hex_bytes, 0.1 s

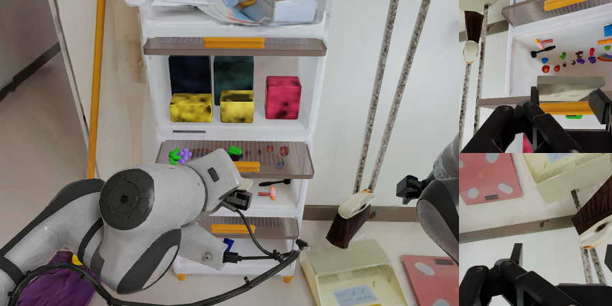R 426 540 595, 14 87 48, -96 0 27, 89. L -3 480 568, 34 59 74, -91 0 41, 59. Camera 947, 0 56 83, 100 0 0

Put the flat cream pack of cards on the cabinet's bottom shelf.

8008008008008008000007E880E81D800800800C7C
